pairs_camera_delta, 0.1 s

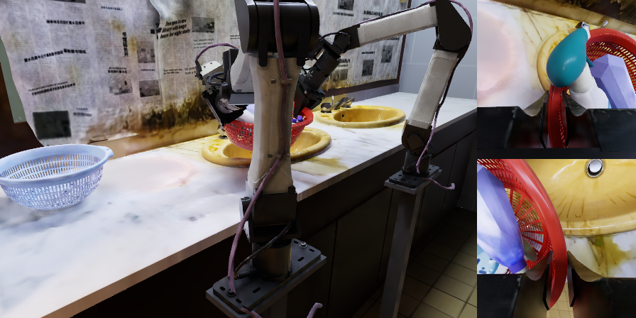R 187 -145 1041, -49 64 60, 82 10 56, 18. L -45 -114 923, -36 -1 93, 78 -55 29, 16. Camera 367, 0 -94 -33

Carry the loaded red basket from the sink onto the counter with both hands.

R: position x=-78 y=+1 z=-44 rotation rx=+0.0 ry=+1.6 rz=+5.7 grip=-18 | L: position x=-44 y=-42 z=-63 rotation rx=+9.1 ry=+3.2 rz=+6.0 grip=-16
